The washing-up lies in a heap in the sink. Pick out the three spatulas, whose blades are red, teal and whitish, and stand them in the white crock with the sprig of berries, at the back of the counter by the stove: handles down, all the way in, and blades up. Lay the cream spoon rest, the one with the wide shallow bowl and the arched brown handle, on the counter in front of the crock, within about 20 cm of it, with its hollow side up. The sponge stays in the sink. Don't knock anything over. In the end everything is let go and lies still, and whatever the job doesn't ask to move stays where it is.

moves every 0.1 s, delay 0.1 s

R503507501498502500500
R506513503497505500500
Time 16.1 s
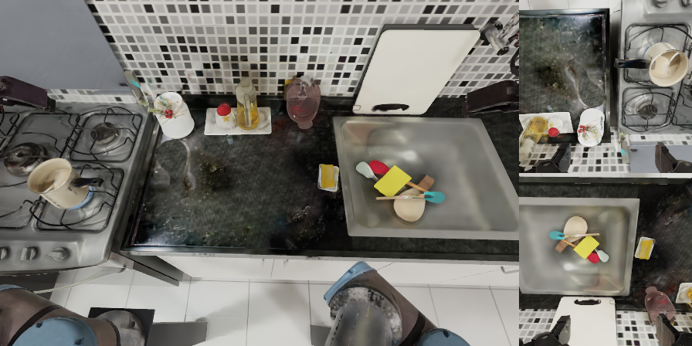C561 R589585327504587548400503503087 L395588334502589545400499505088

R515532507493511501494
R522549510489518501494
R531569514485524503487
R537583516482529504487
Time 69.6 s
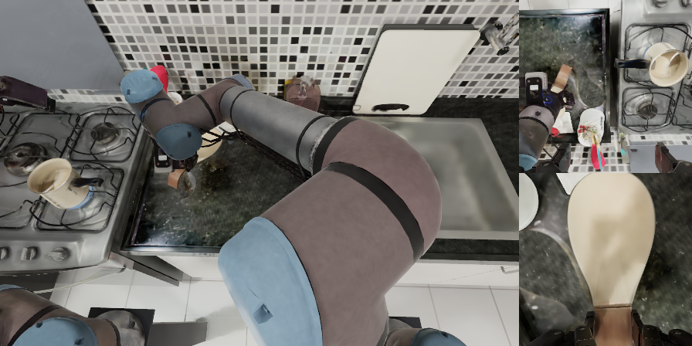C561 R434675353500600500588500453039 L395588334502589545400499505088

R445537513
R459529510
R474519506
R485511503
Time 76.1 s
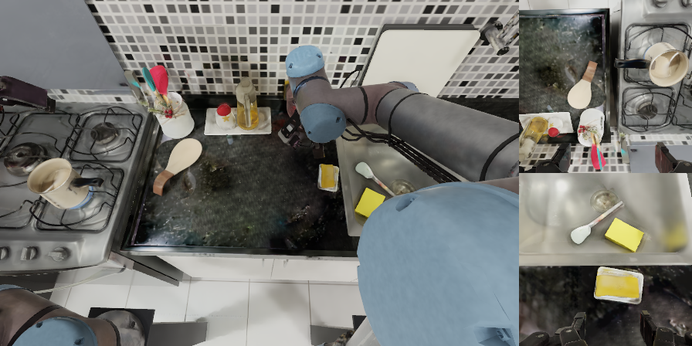C561 R542667363527596497493499400059 L395588334502589545400499505088

R612517499499530493500
R612518499498530493500
R610525501497531493500
R607532504497531493500
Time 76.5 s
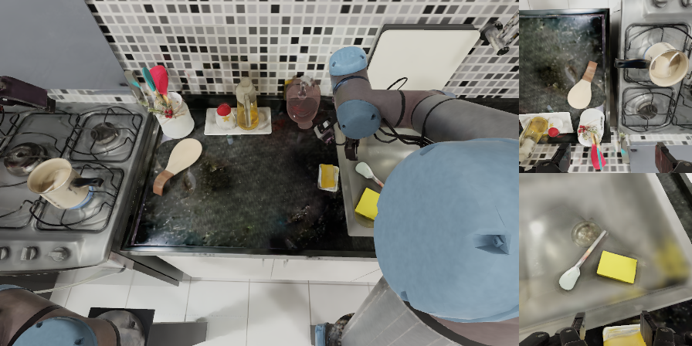C561 R569671362531594489468500405059 L395588334502589545400499505088

R596547512497532493488
R585560519496533493488
R569575526496532493477
R556585532496532494477
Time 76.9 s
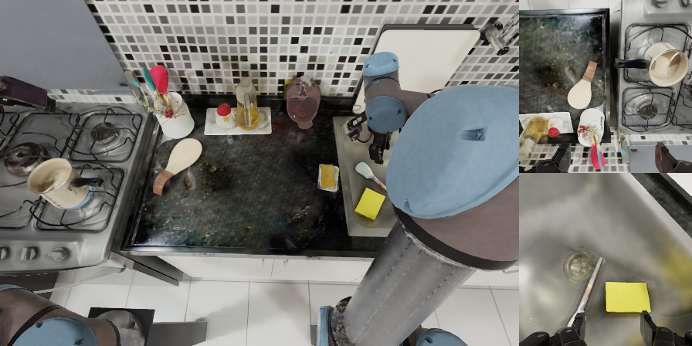C561 R593681365532592478444499417055 L395588334502589545400499505088

R541589529496527495480
R531589526496523496484
R520583518497516497491
R513577511498510498495
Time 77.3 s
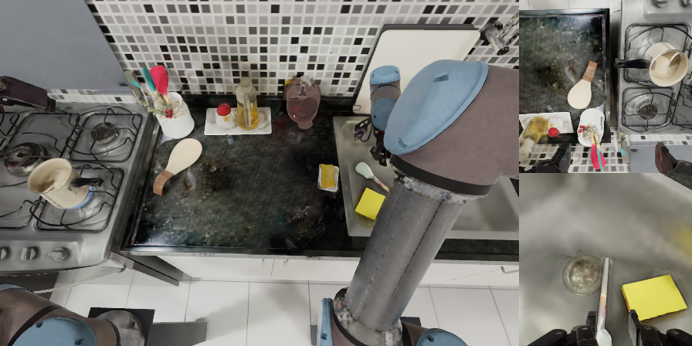C561 R604702372529590467426499433034 L395588334502589545400499505088

R507561507499505499500
R504547503
R502531502
R501518501
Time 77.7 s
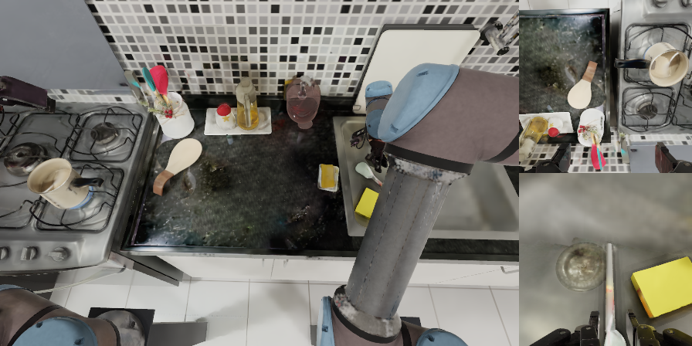C561 R606718374528589464422499437031 L395588334502589545400499505088

R501510501
R500504501
R500502501
hold
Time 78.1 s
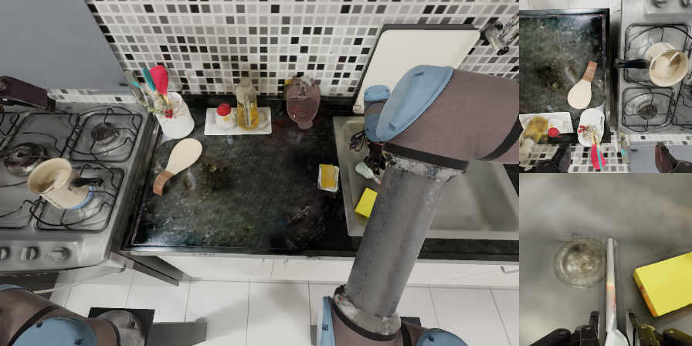C561 R607721374528589464422499437031 L395588334502589545400499505088

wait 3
R501506499
R502511497
R502517496
R503520495
R503521495
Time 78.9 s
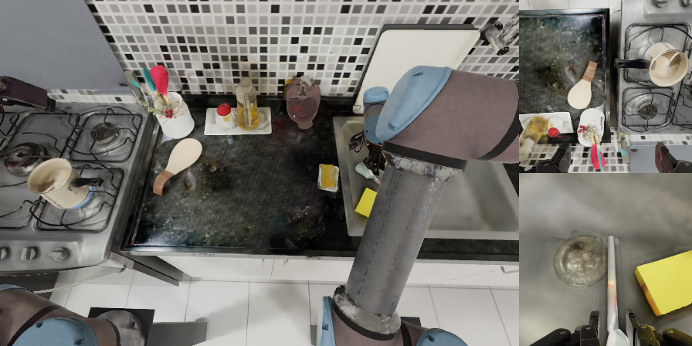C561 R607723374528589464422500438031 L395588334502589545400499505088

R503521495
R503521495
R503521495
R503520495
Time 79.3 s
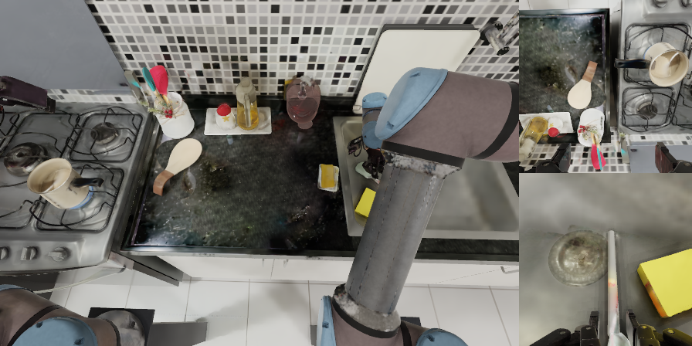C561 R607728373528589464422500438031 L395588334502589545400499505088

R503519495
R503514496
R502509497
R501505497500500500469
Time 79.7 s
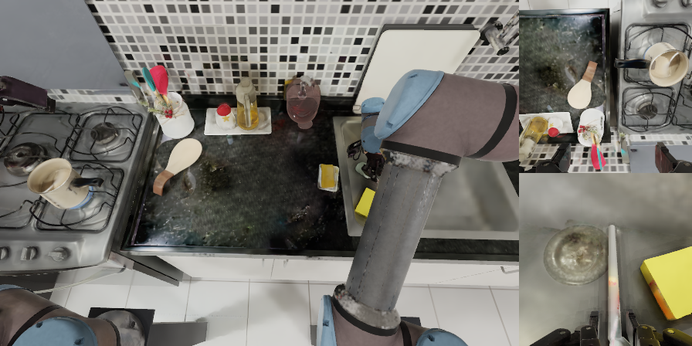C561 R608733372528589464422500438031 L395588334502589545400499505088

R501502498500500500469
R500501498500500500469
R500501498
R500501498500500500480
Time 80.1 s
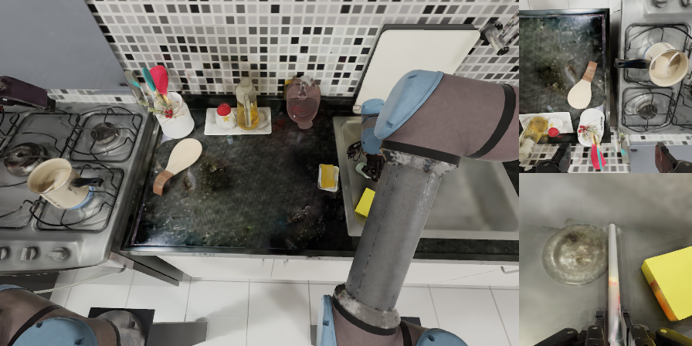C561 R608734372528589465422500438016 L395588334502589545400499505088

R500500499500500500487
R500500499500500500487
R500500499500500500487
hold
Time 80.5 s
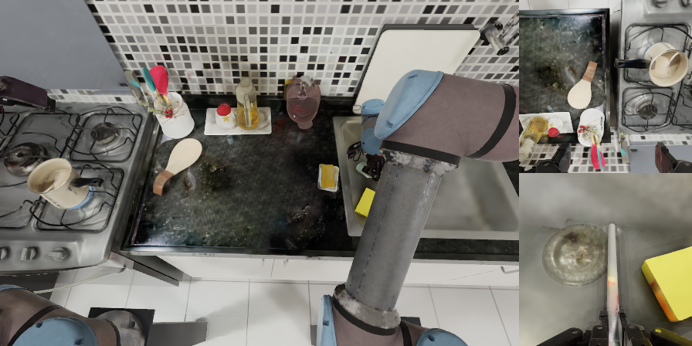C561 R608734372529589465422500437013 L395588334502589545400499505088

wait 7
R500493499
R500487499
R499470499
R499454501
R495432498502499501490
R490415496504499503490
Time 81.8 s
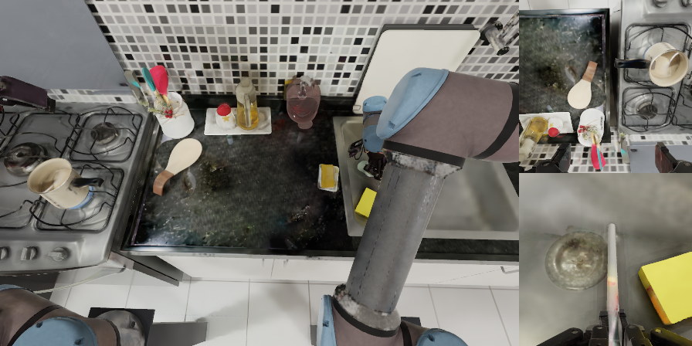C561 R608728371528589465422500438013 L395588334502589545400499505088

R482402491507498505490
R476395487510498507490
R470392484512497509490
R467391482513497510490
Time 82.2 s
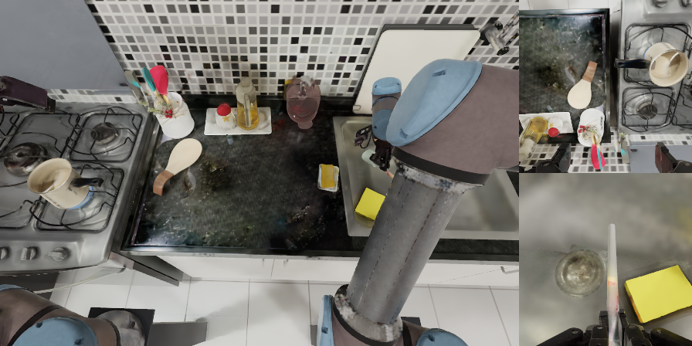C561 R605706370526592469423500437013 L395588334502589545400499505088

R461392482514497510490
R455394483514497511490
R444400486515497511490
R434405489515497512490
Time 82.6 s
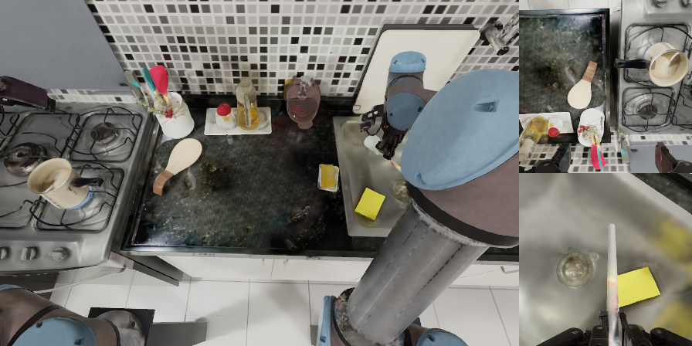C561 R596680366518596481424501435013 L395588334502589545400499505088

R421416494515496512490
R412424497515496512490
R403436501515496512490
R396446504514497512490
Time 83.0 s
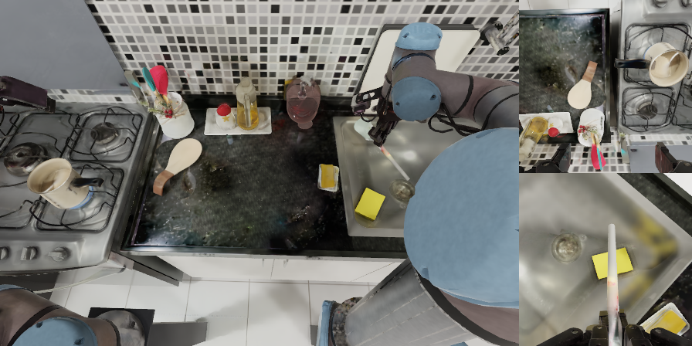C561 R579660365509599494426503433013 L395588334502589545400499505088

R392454507514497512490
R389459509513497512490
R388462510513497512490
R387462512513497512490
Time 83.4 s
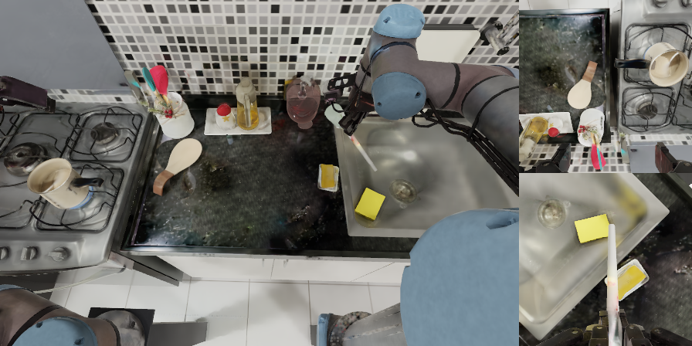C561 R553648366500600505427503431013 L395588334502589545400499505088

R387463511513497512490
R386463511513497512490
R386463511513497512490
R386463511513497512490
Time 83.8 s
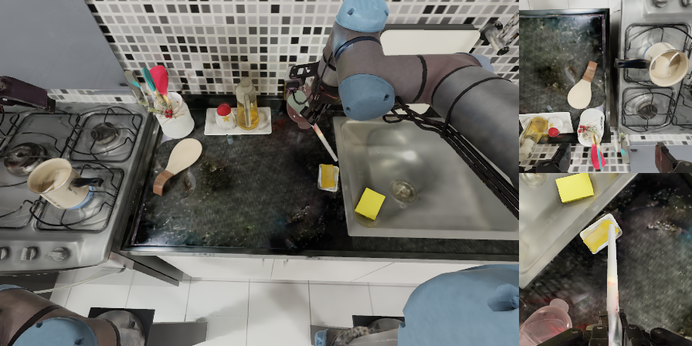C561 R526640370490598516429504430013 L395588334502589545400499505088

R386465511513497512490
R386465511513497512490
R386465511513497512490
R386464511513497512490
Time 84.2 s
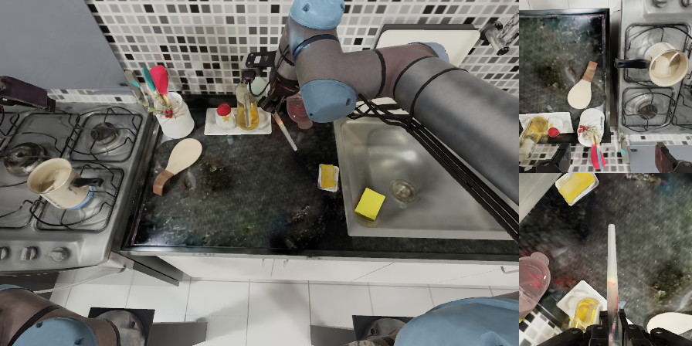C561 R499632373480594526430505429013 L395588334502589545400499505088

R386464511513497512490
R386464511512497512490
R386465512512497513490
R386466513512496513490
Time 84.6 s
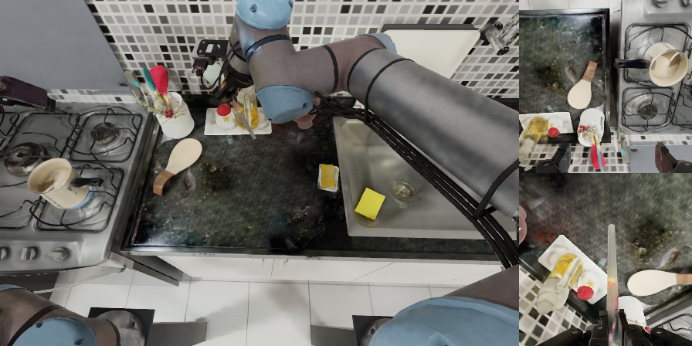C561 R472624377471589536431506428013 L395588334502589545400499505088

R387470520513496513490
R388474528513496513490
R392481540513497513490
R396488551513497513490
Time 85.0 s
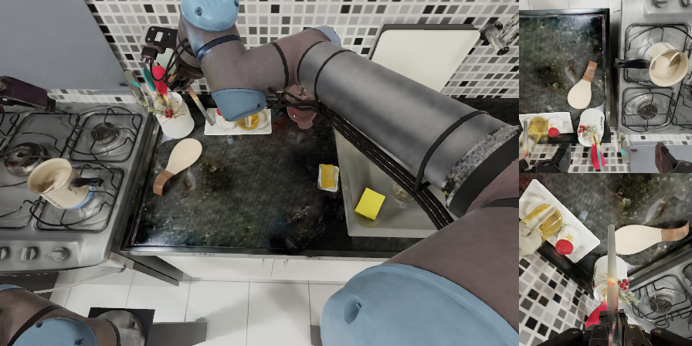C561 R445617382461581544433507426013 L395588334502589545400499505088

R404496561512497513490
R410502568512497513490
R422505565510497512490
R432506560509497511490
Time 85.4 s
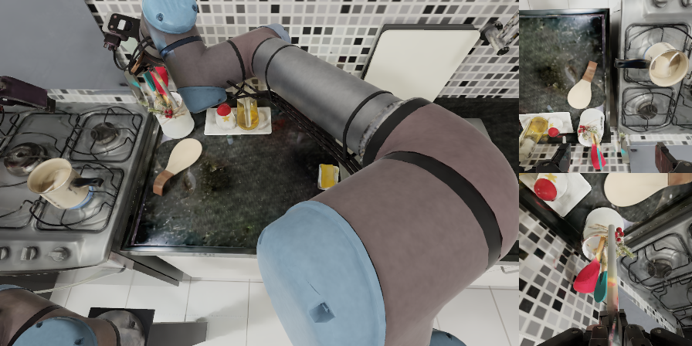C561 R422615397451571551434508426013 L395588334502589545400499505088

R449505547507498508490
R461504535505498506490
R475502522504499504490
R485501512502499503490
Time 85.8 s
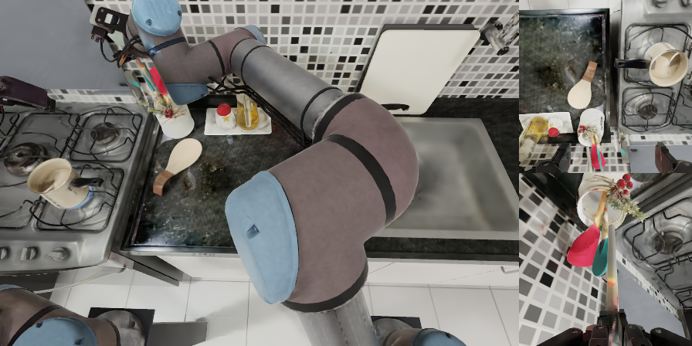C561 R410617408446565554434508425013 L395588334502589545400499505088

R491500506
R495499502
R497498501
R498498500
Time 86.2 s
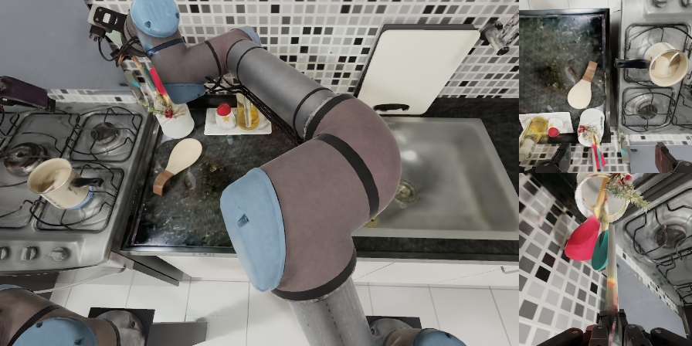C561 R406618412444563554435507425013 L395588334502589545400499505088

R499498500
hold
hold
hold
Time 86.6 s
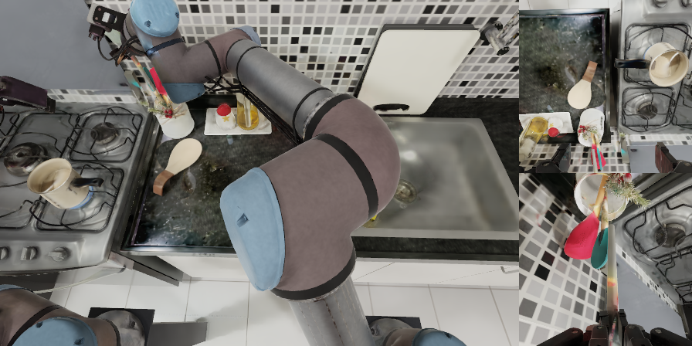C561 R406617412444562554435507424013 L395588334502589545400499505088

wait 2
R501507497501500500490
R502515495502500500490
R505533491505500501490
R508548488507500502490
R509561489506500502490
R509571491504500502490
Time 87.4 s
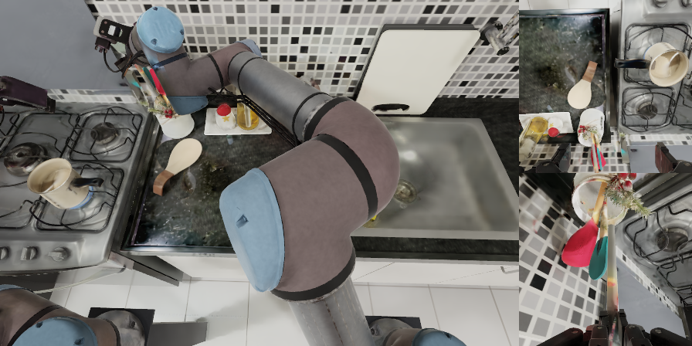C561 R407624410443560556435509425013 L395588334502589545400499505088

R509579494
R508582496
R508577498
R507572499
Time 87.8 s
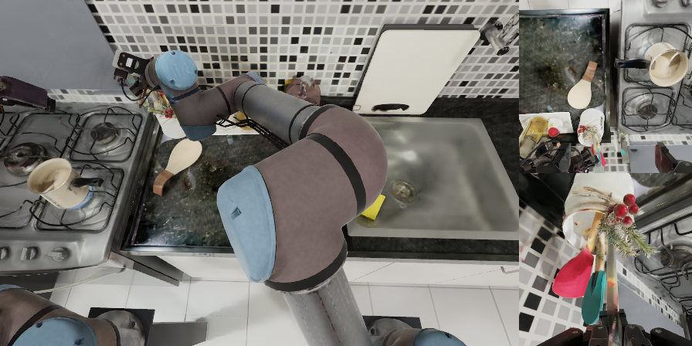C561 R409641408442558558435510425013 L395588334502589545400499505088

R506559499
R505548500
R504537500
R504530500
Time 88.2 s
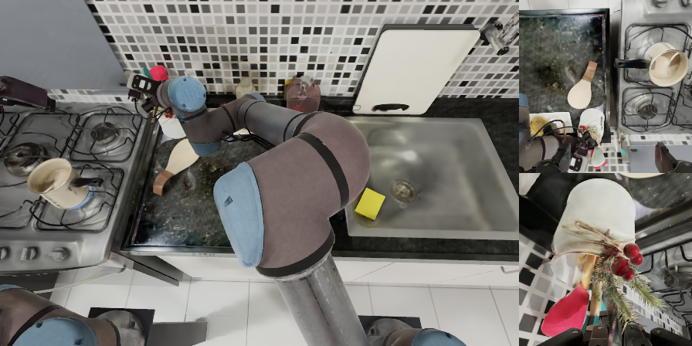C561 R410656408442558558435510425013 L395588334502589545400499505088

R503521500
R503514500
R502508500500500500535
R502505500500500500535
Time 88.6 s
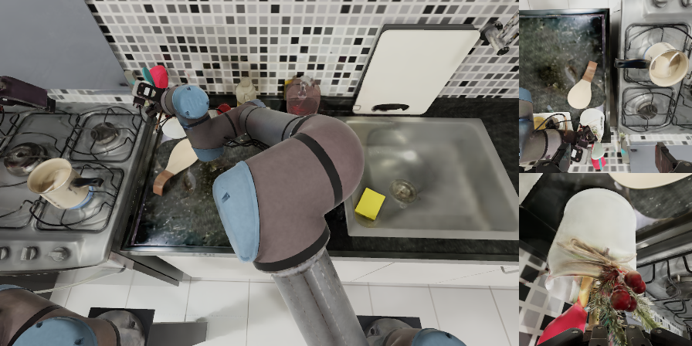C561 R410661408442558558435510425013 L395588334502589545400499505088

R501503500500500500535
R501503500500500500535
R501502501500500500528
R501502501500500500513
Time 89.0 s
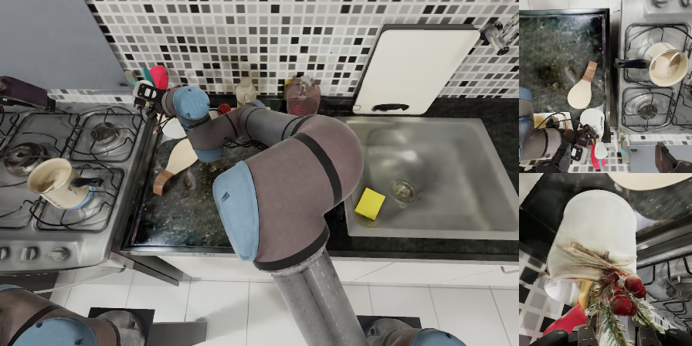C561 R410662408442557558435510425041 L395588334502589545400499505088

hold
hold
hold
hold
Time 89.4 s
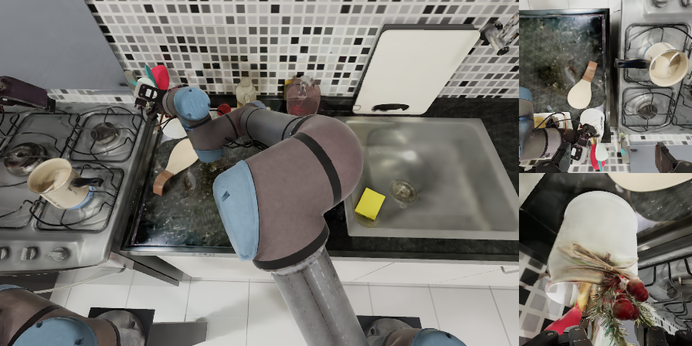C561 R411663408442557558435510425047 L395588334502589545400499505088

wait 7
R504495495
R509490491
R522477477
R535464466
R549453453
R559446444
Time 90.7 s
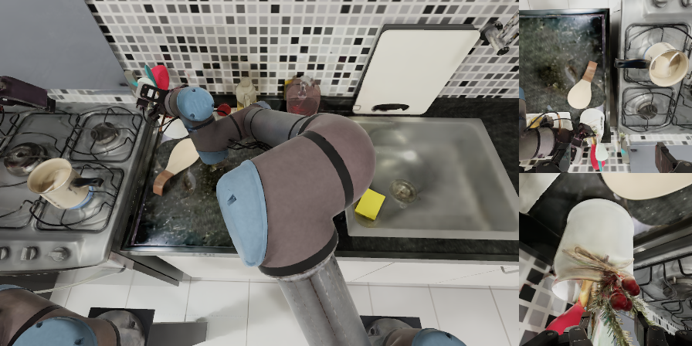C561 R415658403442558558435510425047 L395588334502589545400499505088

R565443439
R568442436
R563448440
R557453446
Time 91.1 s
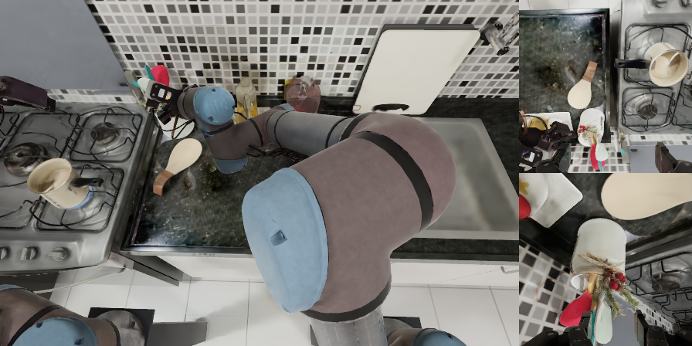C561 R430645389442558558435510425047 L395588334502589545400499505088

R545464458
R534473468
R522483479
R513490488
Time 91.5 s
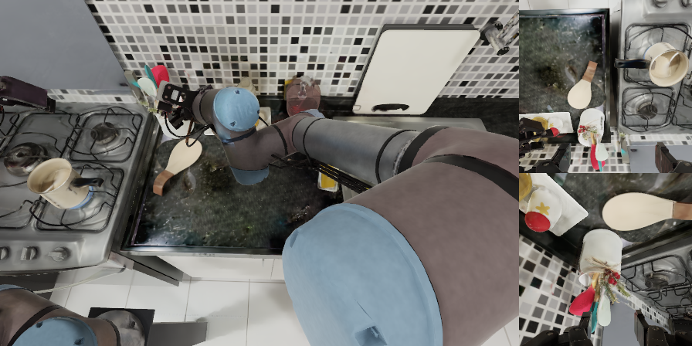C561 R441636378442557558435510425047 L395588334502589545400499505088

R507494493
R504497497
R502498498
hold
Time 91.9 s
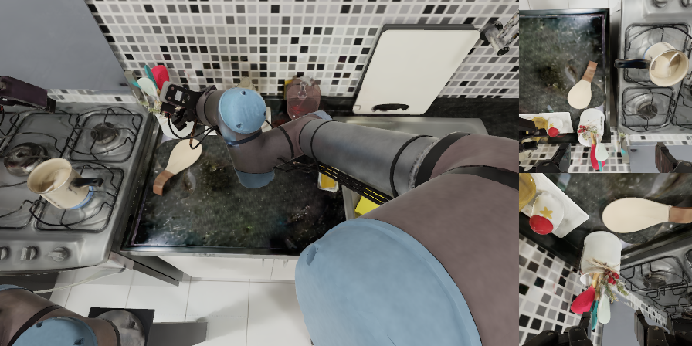C561 R443634376442557558435510425047 L395588334502589545400499505088

hold
hold
hold
hold
